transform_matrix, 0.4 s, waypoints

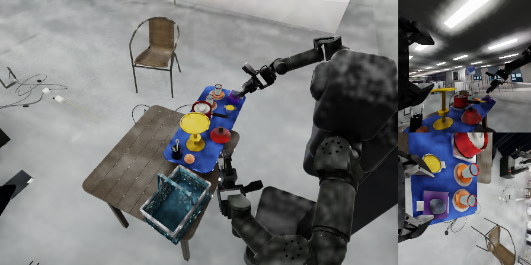R 461 -437 227, 68 -3 -74, -4 -100 1, 81. L 371 180 391, 52 -83 21, 18 -13 -97, 82. Camera 228 750 1192, 26 -60 -75, -92 -39 0
right matrix: 0.735 -0.041 0.677 0.461 -0.023 -0.999 -0.035 -0.437 0.678 0.010 -0.735 0.227; gripper: 0.081
left matrix: -0.837 0.184 0.515 0.371 -0.540 -0.133 -0.831 0.180 -0.084 -0.974 0.211 0.391; gripper: 0.082

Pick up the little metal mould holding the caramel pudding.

right matrix: 0.722 -0.056 0.690 0.445 -0.040 -0.998 -0.039 -0.332 0.691 0.001 -0.723 0.206; gripper: 0.082
left matrix: -0.838 0.183 0.515 0.371 -0.540 -0.133 -0.831 0.180 -0.084 -0.974 0.210 0.391
